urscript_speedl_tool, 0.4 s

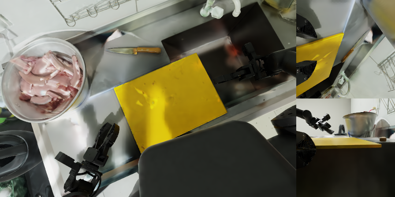R 319 776 205, -95 16 -25, 16 99 4, 0. L -149 712 -6, 38 30 87, 71 -70 -7, 46. Camera 780, 0 99 15, 100 0 0

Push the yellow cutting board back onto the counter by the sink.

speedl(in_tool([-0.005, -0.007, 0.047, 0.02, -0.06, 0.00]), a=5) # right
rq_move(255) # right
speedl(in_tool([0.000, 0.000, 0.000, 0.00, 0.00, 0.00]), a=5) # left
rq_move(148) # left
